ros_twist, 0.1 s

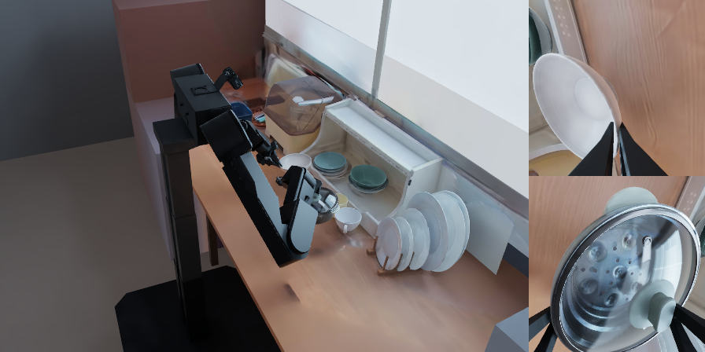R 421 -163 166, 45 15 -88, 79 39 47, 97. L 468 199 100, 60 -23 -77, -76 15 -63, 5. Base. Camera -250 -1417 1253, 31 77 -56, 93 -37 0

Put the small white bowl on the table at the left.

right_twist: {linear: {x: -0.109, y: 0.006, z: -0.161}, angular: {x: 0.06, y: 0.08, z: 0.10}}
right_gripper: {position: 0.084}
left_twist: {linear: {x: 0.007, y: 0.038, z: -0.114}, angular: {x: 0.09, y: 0.09, z: 0.08}}
left_gripper: {position: 0.000}
cmd_vel: {linear: {x: 0.000, y: 0.000}, angular: {z: 0.00}}
